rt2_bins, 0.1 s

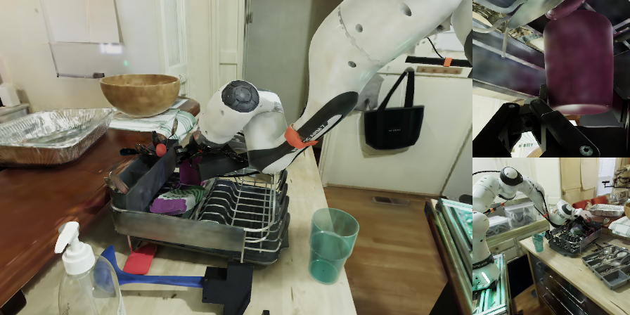R 786 47 125, 62 -39 -68, 53 85 0, 60. Camera 385 621 465, 37 -82 -44, -91 -42 3

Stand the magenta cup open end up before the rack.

0 124 130 138 128 129 128 195
